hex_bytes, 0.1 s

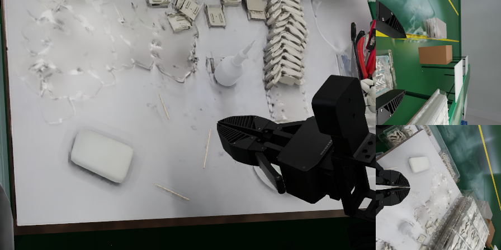R 311 722 357, -57 67 47, 59 -5 80, 1. L -315 661 435, 4 26 96, 100 -1 -4, 94. Camera 846, 31 85 42, 94 -34 0

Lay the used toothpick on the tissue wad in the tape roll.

71087D82A8876BB762FFF800800800800800800000
